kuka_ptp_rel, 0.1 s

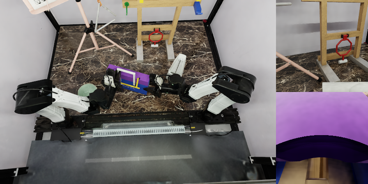R joints 59 91 18 55 -14 -1, 176 -60 90, 31 90 -30, 93 -35 -7, 41. L joints -79 90 27 68 -59 4, 206 87 206, 93 -35 4, -35 -94 1, 11. Camera -189 -3 878, 38 -1 -92, -4 -100 -1

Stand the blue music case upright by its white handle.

R: PTP_REL {A1 -0.14, A2 -0.30, A3 0.11, A4 -0.57, A5 -0.22, A6 0.05}
R: GRIP(0.0)
L: PTP_REL {A1 0.05, A2 -0.01, A3 0.02, A4 -0.02, A5 0.04, A6 0.00}
L: GRIP(0.0)
